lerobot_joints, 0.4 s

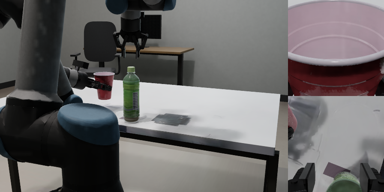R joints -175 -74 90 -124 -83 -12, 651 -28 267, 31 16 -94, 32 -95 -5, 42. L joints -197 -45 113 -228 -100 4, 702 127 108, 83 -45 -34, -47 -88 0, 70. Camera -517 -591 405, 89 38 -23, 40 -92 0
{"right_j1.pos": -175.1, "right_j2.pos": -74.0, "right_j3.pos": 89.7, "right_j4.pos": -124.4, "right_j5.pos": -82.5, "right_j6.pos": -12.2, "right_grip.pos": 50, "left_j1.pos": -197.0, "left_j2.pos": -44.9, "left_j3.pos": 113.4, "left_j4.pos": -228.0, "left_j5.pos": -100.5, "left_j6.pos": 3.8, "left_grip.pos": 83}

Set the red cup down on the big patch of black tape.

{"right_j1.pos": -172.8, "right_j2.pos": -58.4, "right_j3.pos": 69.8, "right_j4.pos": -111.8, "right_j5.pos": -80.2, "right_j6.pos": -11.0, "right_grip.pos": 50, "left_j1.pos": -203.2, "left_j2.pos": -45.5, "left_j3.pos": 110.7, "left_j4.pos": -225.1, "left_j5.pos": -94.7, "left_j6.pos": 1.6, "left_grip.pos": 36}
